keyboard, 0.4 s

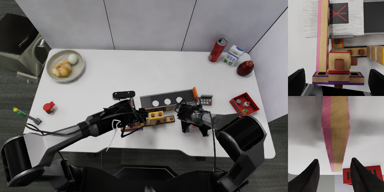R 296 819 235, 66 75 4, -7 1 100, 35. L -66 681 220, -2 96 26, 99 0 10, 77. Camera 859, -1 91 42, 100 1 0

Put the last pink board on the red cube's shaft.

R> d6 f7
